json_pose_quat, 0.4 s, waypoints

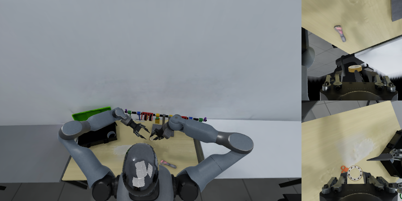R 352 -35 283, 5 56 -83, 42 74 53, 34. L 368 4 296, -37 -76 -53, 84 -52 16, 56. Camera -111 -51 1242, 68 2 -74, 0 -100 -3
{"right": {"position": [0.352, -0.035, 0.283], "rotation": [0.039, -0.211, -0.932, -0.292], "gripper": 0.034}, "left": {"position": [0.368, 0.004, 0.296], "rotation": [0.293, 0.783, 0.391, -0.385], "gripper": 0.056}}

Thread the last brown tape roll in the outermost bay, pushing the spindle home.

{"right": {"position": [0.353, -0.035, 0.283], "rotation": [0.039, -0.212, -0.932, -0.291], "gripper": 0.000}, "left": {"position": [0.356, -0.022, 0.279], "rotation": [0.294, 0.783, 0.389, -0.386]}}
